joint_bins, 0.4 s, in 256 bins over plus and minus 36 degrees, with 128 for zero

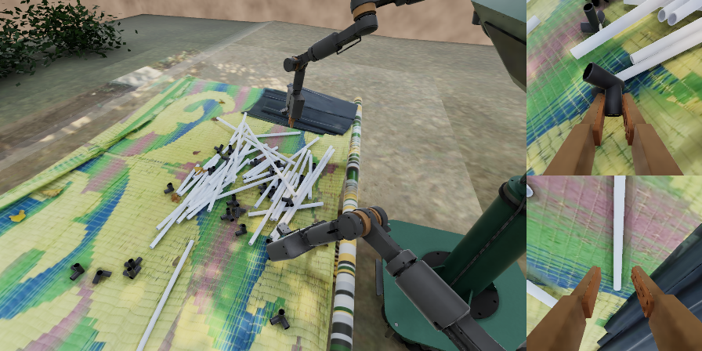R joints 30 101 30 38 -101 -54 126, 565 -436 63, 9 4 -100, 42 -91 0, 27. L joints -127 -82 134 -107 14 62 -7, 451 239 46, 54 -24 -81, -61 -77 -18, 13. Camera 366 661 668, 22 -73 -64, -96 -29 0

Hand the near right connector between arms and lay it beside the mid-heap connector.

128 128 128 128 128 128 128 92 123 146 112 121 123 173 161 29
